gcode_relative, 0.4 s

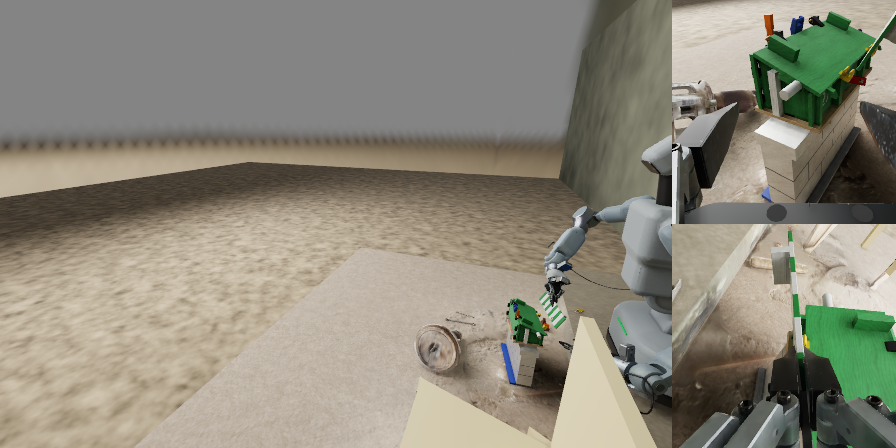R 322 19 365, 4 86 -50, 87 22 44, 4. L 288 285 341, 68 -71 -16, -73 -68 -6, 78. Camera 602 1836 1219, 44 -86 -28, -89 -45 0

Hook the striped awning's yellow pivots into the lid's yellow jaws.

T1 G91 G1 X10.5 Y11.5 Z-8.3 A1.8 B6.4 C-3.7 S0.0
T2 G91 G1 X0.8 Y-0.5 Z0.1 A0.0 B0.0 C0.1 S78.4
